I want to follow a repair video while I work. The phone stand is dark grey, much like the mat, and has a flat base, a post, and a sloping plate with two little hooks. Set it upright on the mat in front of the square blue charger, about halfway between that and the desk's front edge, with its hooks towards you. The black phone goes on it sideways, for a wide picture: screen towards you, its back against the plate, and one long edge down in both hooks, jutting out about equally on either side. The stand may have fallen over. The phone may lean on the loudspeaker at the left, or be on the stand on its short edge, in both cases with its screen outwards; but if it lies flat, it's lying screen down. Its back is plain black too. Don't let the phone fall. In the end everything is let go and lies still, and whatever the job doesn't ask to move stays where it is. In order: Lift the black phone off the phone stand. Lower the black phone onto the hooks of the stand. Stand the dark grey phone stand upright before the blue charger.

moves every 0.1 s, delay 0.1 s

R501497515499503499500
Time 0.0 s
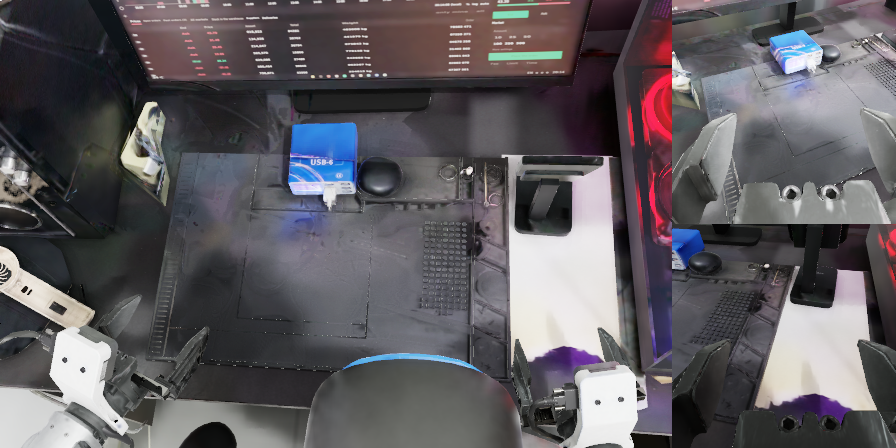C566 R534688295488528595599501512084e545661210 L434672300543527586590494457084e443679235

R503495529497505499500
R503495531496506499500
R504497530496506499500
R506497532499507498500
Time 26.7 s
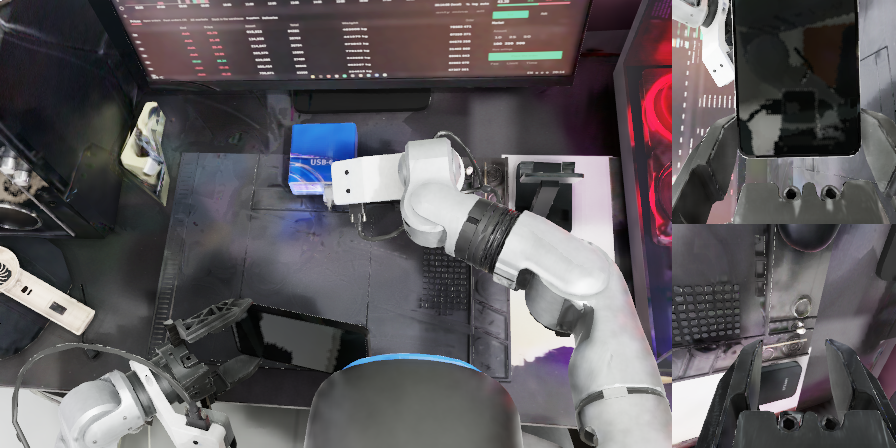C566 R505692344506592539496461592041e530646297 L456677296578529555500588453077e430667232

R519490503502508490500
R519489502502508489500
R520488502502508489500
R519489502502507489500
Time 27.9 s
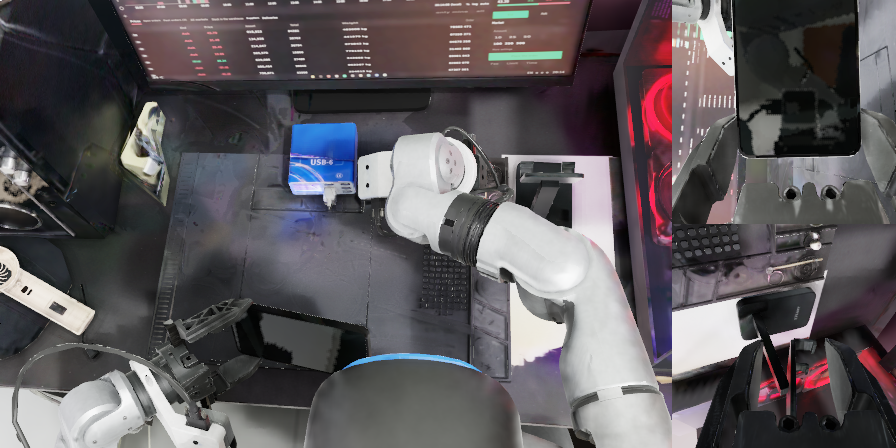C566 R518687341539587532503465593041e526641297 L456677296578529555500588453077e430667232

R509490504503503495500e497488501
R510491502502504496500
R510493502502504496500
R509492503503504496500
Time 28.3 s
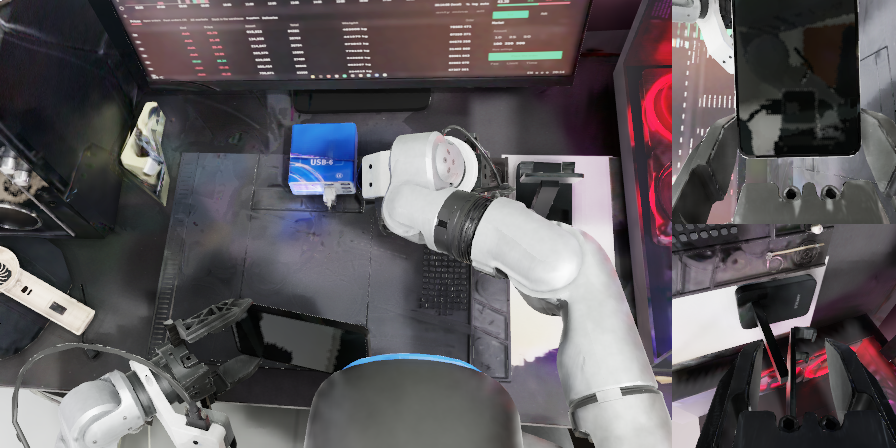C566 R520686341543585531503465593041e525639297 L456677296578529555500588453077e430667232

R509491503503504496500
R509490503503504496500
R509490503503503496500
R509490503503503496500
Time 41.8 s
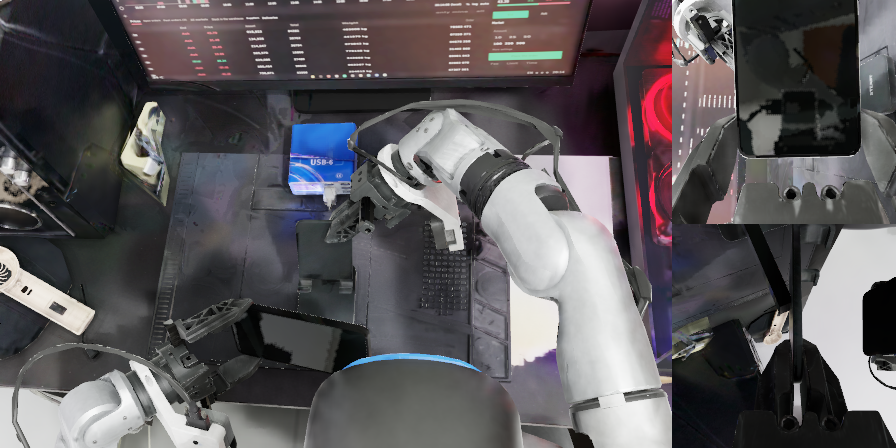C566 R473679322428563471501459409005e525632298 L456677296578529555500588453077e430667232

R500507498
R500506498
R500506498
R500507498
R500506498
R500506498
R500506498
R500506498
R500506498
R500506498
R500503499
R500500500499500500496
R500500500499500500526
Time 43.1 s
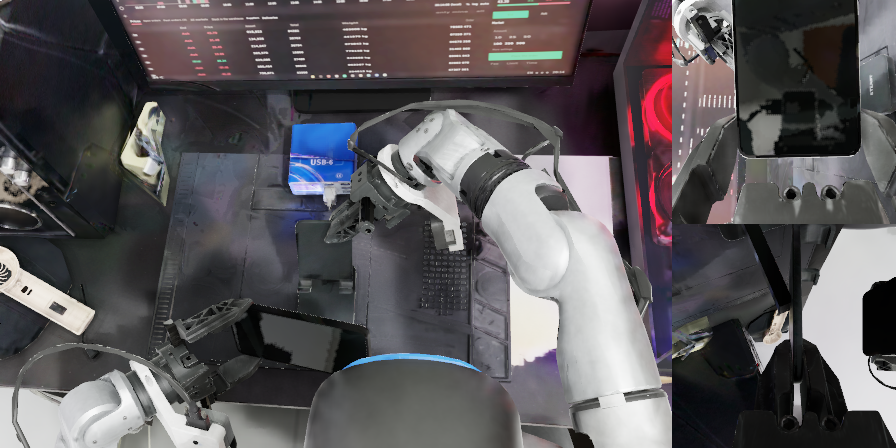C566 R472679322428563471501459409005e525632298 L456677296578529555500588453077e430667232

R500501500499500500526
R500500500500500500519
R500498500
R500497500
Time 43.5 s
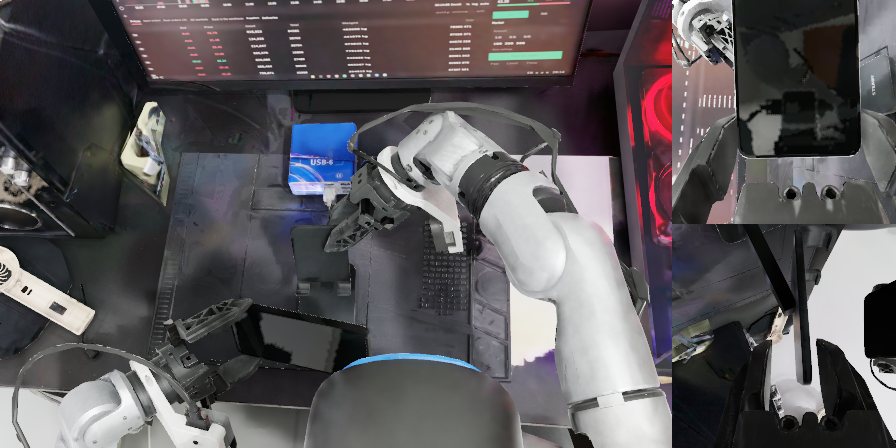C566 R473680322428563470501458409029e525633298 L456677296578529555500588453077e430667232

R500496501
R500496502
R505494503501500500509
R509491504500500500509
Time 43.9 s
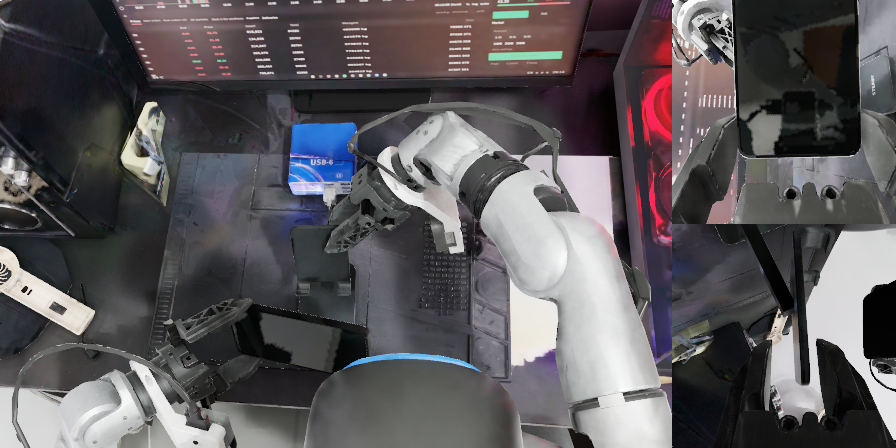C566 R473680322428563471501458409031e525632298 L456677296578529555500588453077e430667232

R512490503500500500506
R513492502
R510494501
R509494499499499499510
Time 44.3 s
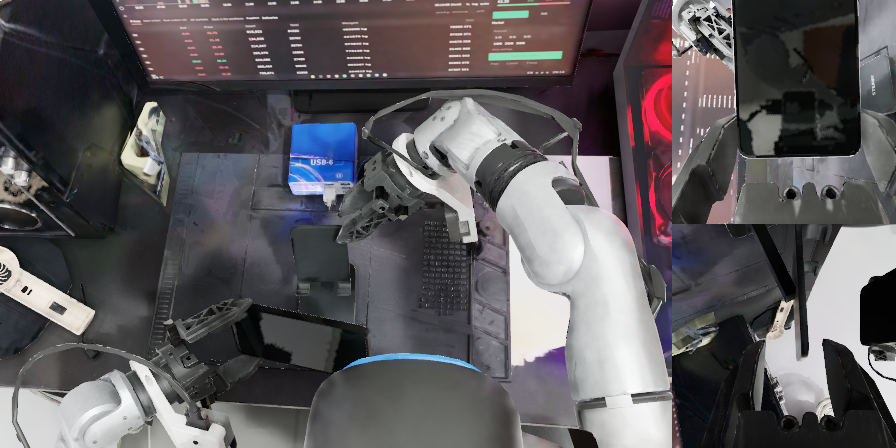C566 R477676324428563472500459409038e528630298 L456677296578529555500588453077e430667232

R511493499499499499510
R514491500500500498506
R514492499
R511493498499500498500
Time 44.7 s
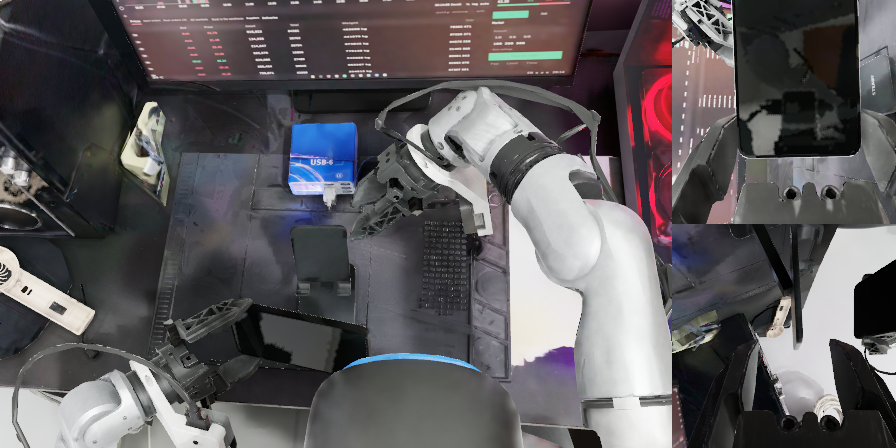C566 R481673324428564472500459409047e530627298 L456677296578529555500588453077e430667232

R511494496499500496519 L501500504501499501490
R511493494499501495519 L501500507501497501490
R513492493499501494511 L502501510502496502490
R513494492499501494500 L502500511502496503490
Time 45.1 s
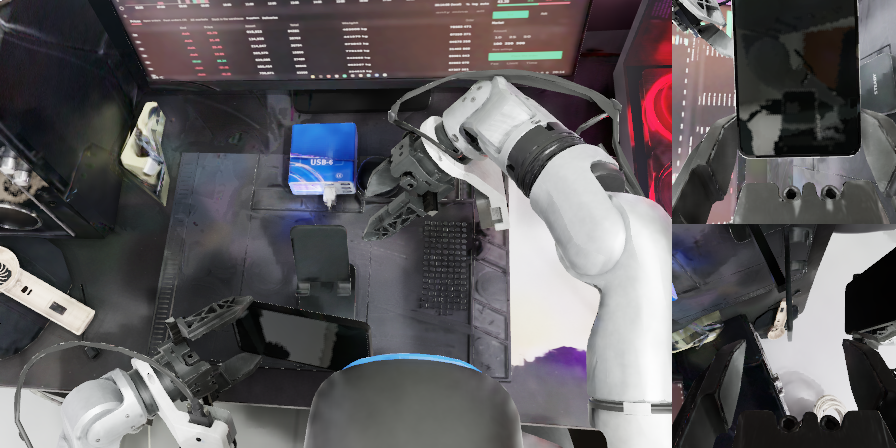C566 R485669324430566473497459409064e533622297 L456678298577530557500588453077e430668233

R513494492499501493500 L502500512502496503490
R514494492499502493500 L502500511502495503490
R510496493499502495500 L502500509502496502490
R511496493499502495519 L502500509502496503490
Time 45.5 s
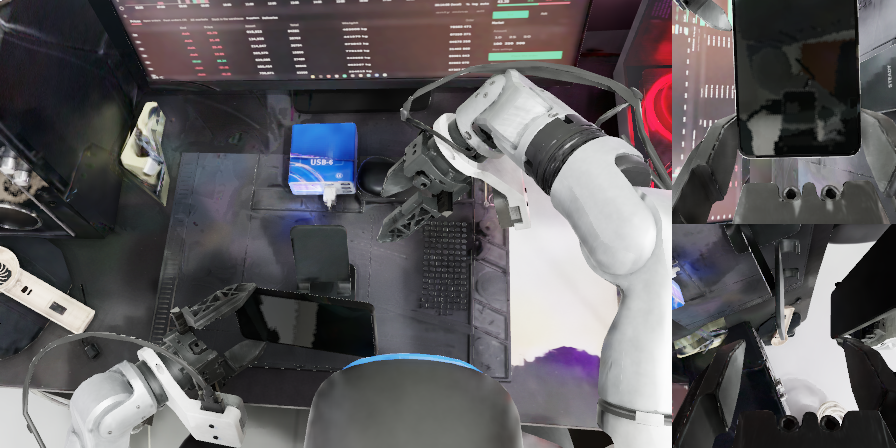C566 R489666322434571474493460409065e536616295 L457678301573530561501589455077e432670234

R511495493499501494519 L502500510502497503490
R512493493499501494511 L502500510502496503490
R511495493499501494500 L502500510502497502490
R511496494498502495500 L502500509501497502490
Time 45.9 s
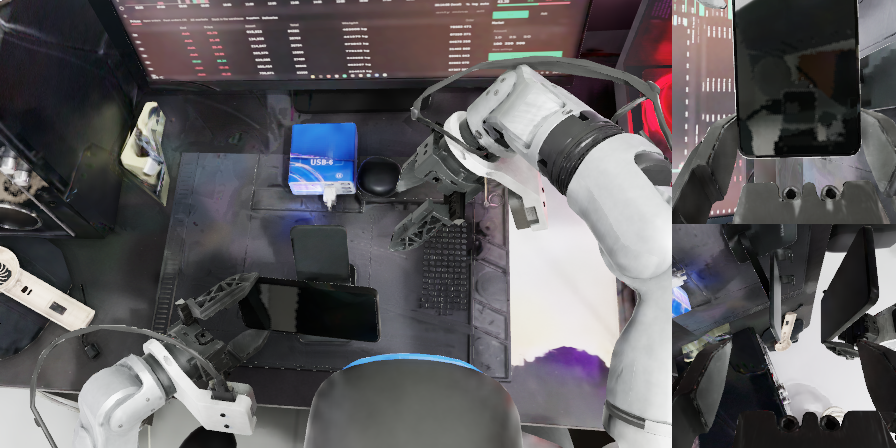C566 R492663320438574475489461409083e538612293 L457678304570531565500590457077e433672234

R510496494499502495500 L502500508501497502490
R509497495499501495500 L503501507501498502490
R508497495499501496500 L503500506502498502490
R508498496499501496500 L503500506
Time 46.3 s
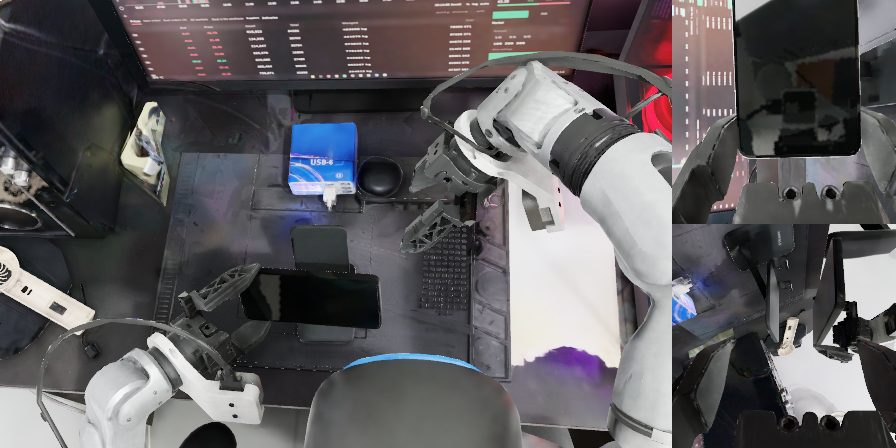C566 R495661319441577476486461409083e539608291 L457678307567532567500591458077e434673235

R505499496 L503500504
R503501497 L503500505501499501490
R502502498 L503500506501498501490
R501501499 L503499507501498501490
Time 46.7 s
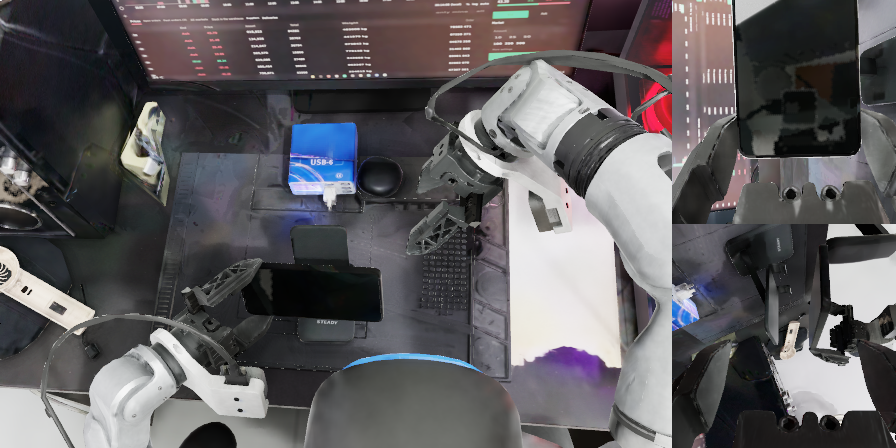C566 R497660318443578476484461409083e540607291 L457678308565532569500591458077e435674236

L503499506501498502490
L503500506501498502490
L504500506502498502490
L503500507502498501490
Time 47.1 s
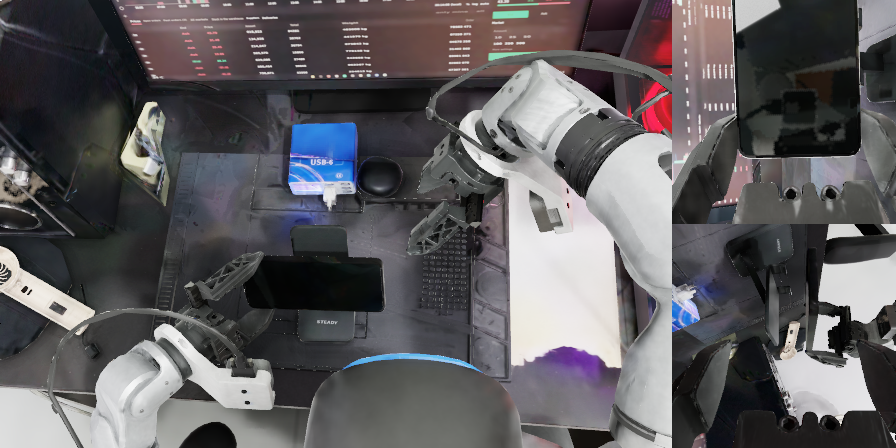C566 R497660318443579476484461409083e540607291 L458678310562532571500591459077e436675237

L503499507502498501490
L503499507
L504499506501498502490
L504500506
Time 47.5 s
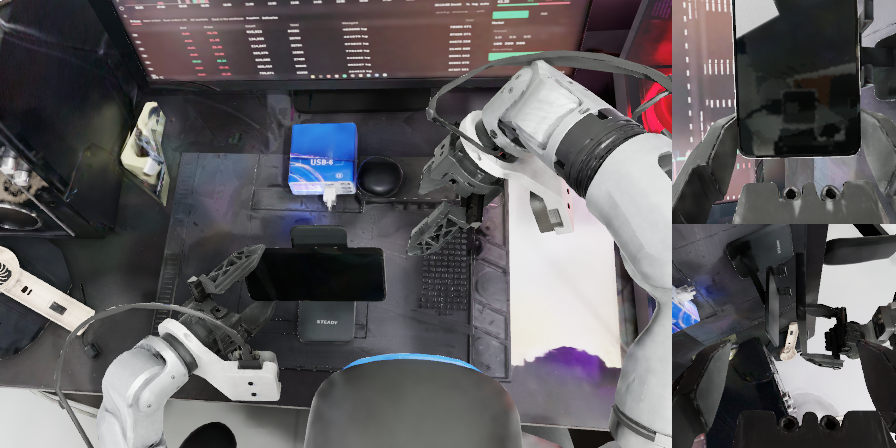C566 R497661318443579476484461409083e540607291 L458678313560532573500592460077e437676238

L504500506502498502490
L503500504
L503499502
L502498501
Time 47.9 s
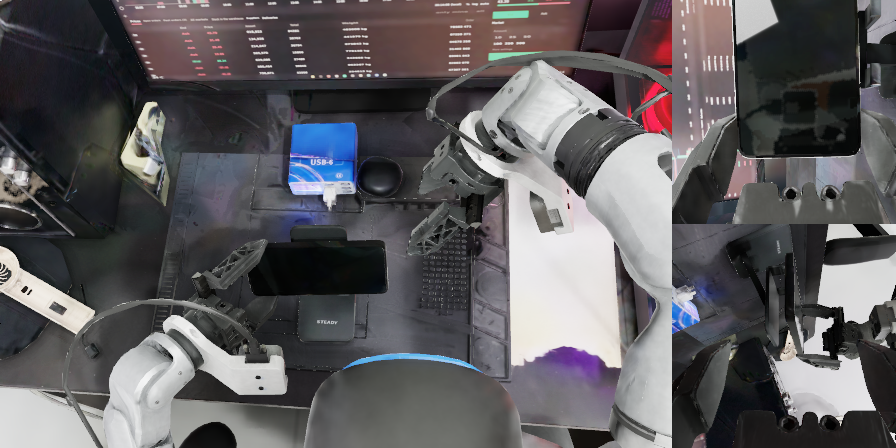C566 R497661318443579476484461409083e540607291 L458678314558532575500592461077e437677239

L502499501
L502499501
L502499501
L502499500
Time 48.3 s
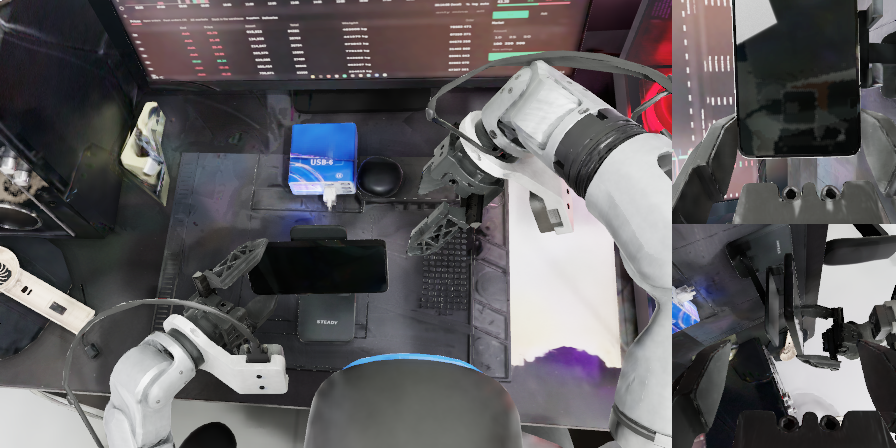C566 R497661318443579476484461409083e540607291 L459678314558532575499592461077e437677239

hold
hold
hold
hold
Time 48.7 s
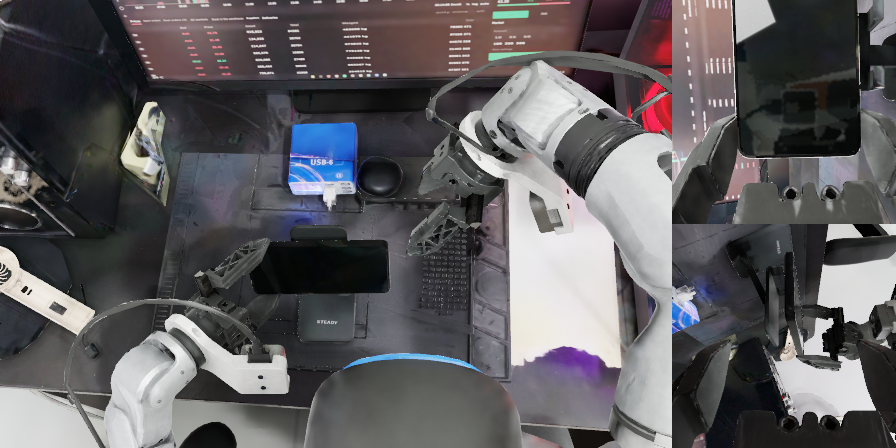C566 R497661318443579476484461409083e540607291 L459678314558532575499592462077e438677239

L500502503
L500504505500500501490
L500506507
L500507506
L500506506499500501490
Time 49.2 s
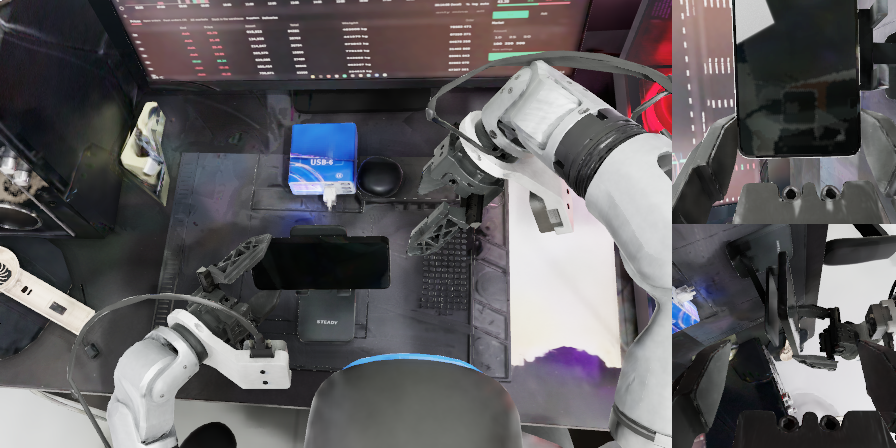C566 R497661318443579476484461409083e540607291 L459679316558532575498592462077e438678240

L500505505
L500504504
L499505503500500501490
L499506502
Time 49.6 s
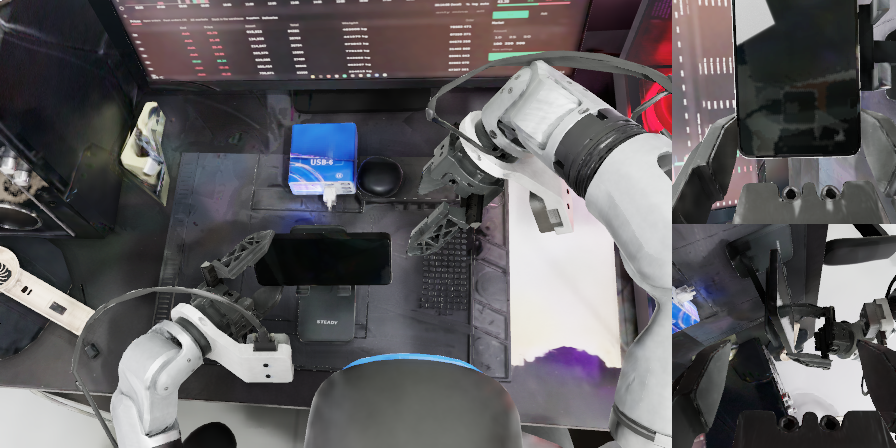C566 R497661318443579476484461409083e540607291 L460680317558533575497592461077e438678242

L499506502
L500506502
L500505502
L500506500
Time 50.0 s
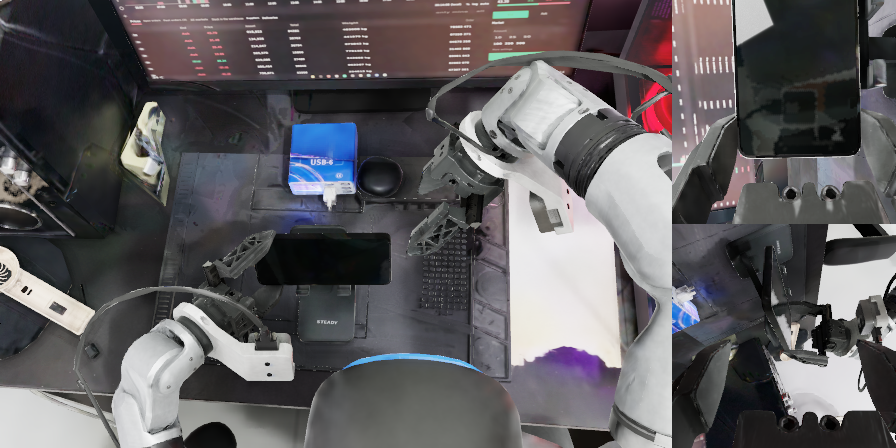C566 R497661318443579476484461409083e540607291 L459682318558533575497592462077e438679242

L499506499
L499506498
L499506498499500501490
L499504499
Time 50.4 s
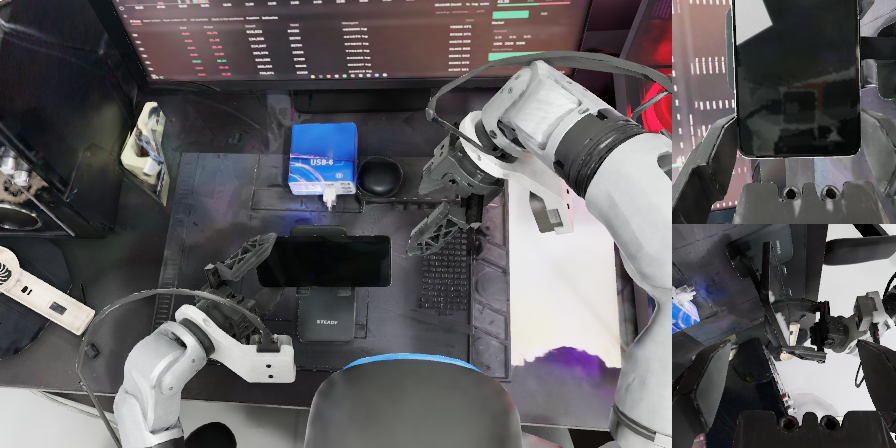C566 R497661318443579476484461409083e540607291 L459684318558533575497592462077e439679242

L499503499
L499503499
L499503499
L500503499
L499503499
L500503499
L500502499
L500502499
L500502499
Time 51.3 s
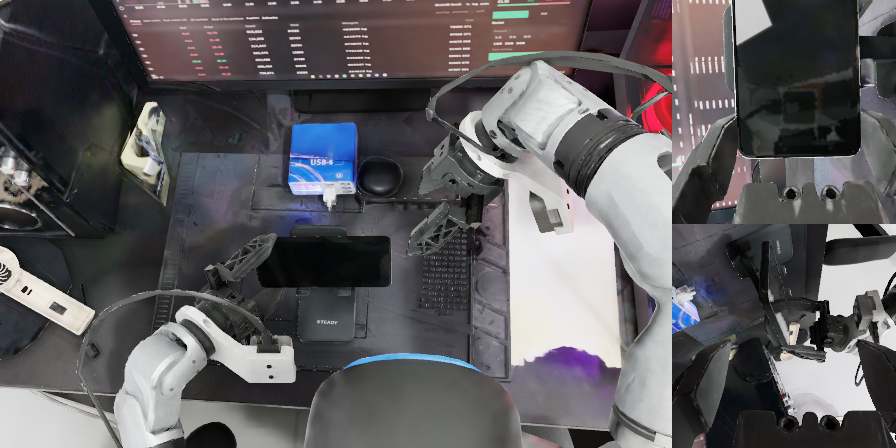C566 R497661318443579476484461409083e540607291 L459684318557533575497593462077e439679242

L500502499
L500502499
hold
L500499500
L501497501500501500490
L501497501501501500514
L502497501501501499507
L501497501501501499506
L500496502
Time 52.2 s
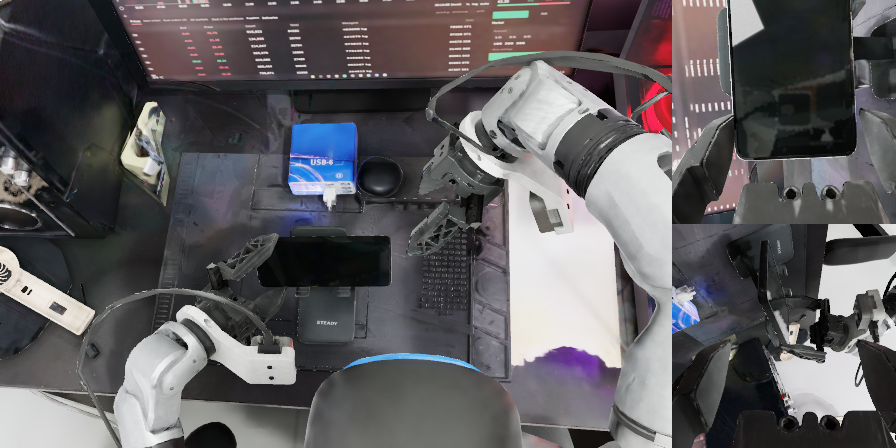C566 R497661318443579476484461409083e540607291 L460685317558535574495592461083e439679242

L500496502
L500495502
L500495502
L500496502
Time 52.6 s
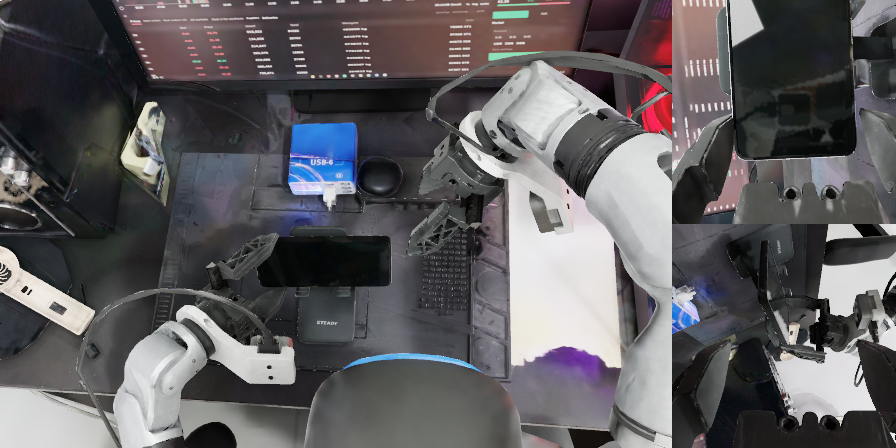C566 R497661318443579476484461409083e540607291 L460685318558535574495592461083e438679242

L500498501
hold
hold
L499499499
